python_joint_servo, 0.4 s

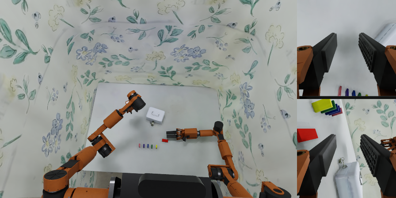R joints 123 -95 92 36 78 -88 -5, 398 -61 71, -7 99 -11, 26 13 96, 36. L joints -122 -97 136 -85 -12 109 -69, 533 184 133, 12 5 -99, 36 -93 0, 34. Camera 38 51 1327, 45 3 -89, 6 -100 0
right.servo_j([2.148, -1.651, 1.602, 0.628, 1.367, -1.540, -0.093])
right.gripper.move(0.036)
left.servo_j([-2.123, -1.693, 2.375, -1.483, -0.205, 1.896, -1.209])
left.gripper.move(0.034)

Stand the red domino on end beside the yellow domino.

right.servo_j([2.162, -1.653, 1.400, 0.888, 1.173, -1.559, -0.387])
right.gripper.move(0.038)
left.gripper.move(0.035)
